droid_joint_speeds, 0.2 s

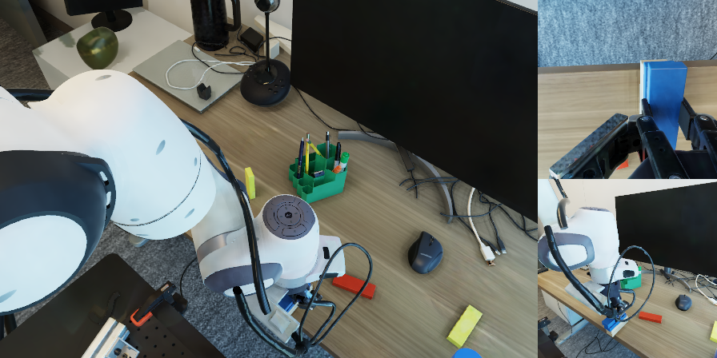R joints 2 24 -6 -139 28 168 -32, 501 -57 66, 13 6 -99, -4 100 5, 29. Camera 204 -279 887, 46 43 -78, 69 -73 0

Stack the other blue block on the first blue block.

[0.00, -0.01, 0.00, -0.01, 0.00, 0.01, 0.00, 0.83]
